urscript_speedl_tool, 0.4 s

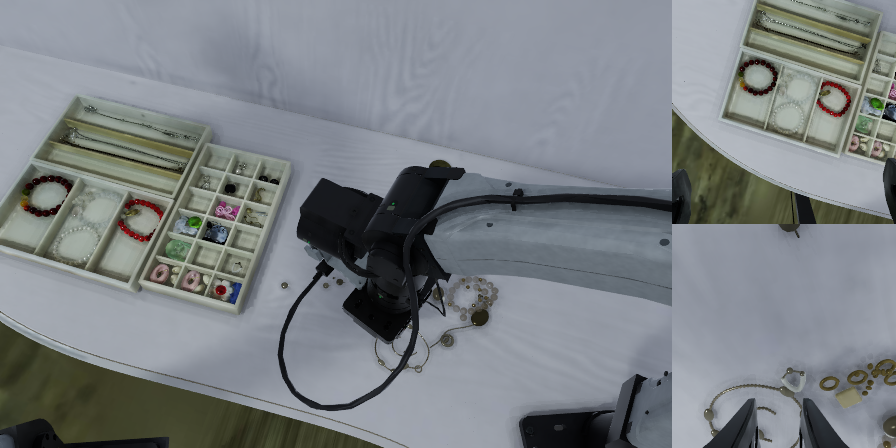R 79 571 160, 4 100 -3, 63 0 78, 22. L -350 307 243, -4 90 44, 100 0 8, 98. Camera 608, 3 90 44, 100 -3 0

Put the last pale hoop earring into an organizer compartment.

speedl(in_tool([-0.006, 0.003, 0.014, 0.00, 0.00, -0.01]), a=5) # right
rq_move(198) # right
speedl(in_tool([0.000, 0.000, 0.000, 0.00, 0.00, 0.00]), a=5) # left
rq_move(0) # left
